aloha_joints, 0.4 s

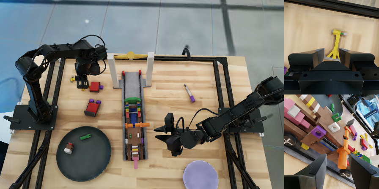R joints 28 84 36 14 34 -31, -92 -83 136, 17 87 -47, 71 23 67, 28. L joints 52 108 69 -69 -17 33, 217 316 57, -2 41 -91, 99 16 5, 30. Camera -307 -1 1037, 40 -1 -92, 1 -100 2
[0.908, 1.886, 1.197, -1.198, -0.292, 0.585, 0.37, 0.494, 1.465, 0.636, 0.244, 0.599, -0.542, 0.35]

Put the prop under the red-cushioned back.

[0.901, 1.926, 1.223, -1.203, -0.319, 0.631, 0.36, 0.494, 1.465, 0.636, 0.244, 0.599, -0.542, 0.36]
